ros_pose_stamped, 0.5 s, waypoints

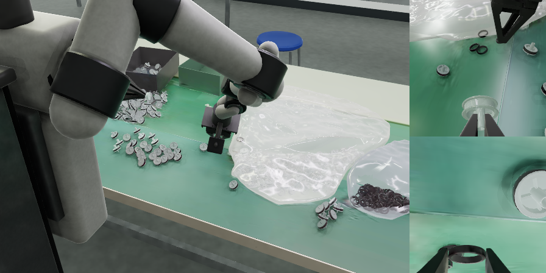R 489 -129 28, 35 24 -90, -27 95 15, 23. L 450 101 135, 30 -90 -32, -94 -22 -27, 4. Camera -441 -506 692, 76 34 -55, 41 -91 0
right_pose: {position: {x: 0.4894, y: -0.1285, z: 0.0284}, orientation: {x: -0.119, y: 0.968, z: 0.102, w: 0.195}}
right_gripper: {position: 0.0230}
left_pose: {position: {x: 0.4496, y: 0.1015, z: 0.1351}, orientation: {x: 0.585, y: -0.564, z: 0.517, w: 0.268}}
left_gripper: {position: 0.0041}

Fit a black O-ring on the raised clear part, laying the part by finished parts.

right_pose: {position: {x: 0.4938, y: -0.0567, z: 0.0869}, orientation: {x: 0.100, y: 0.973, z: 0.208, w: 0.029}}
right_gripper: {position: 0.0127}
left_pose: {position: {x: 0.4496, y: 0.1014, z: 0.1350}, orientation: {x: 0.585, y: -0.564, z: 0.518, w: 0.267}}
left_gripper: {position: 0.0000}
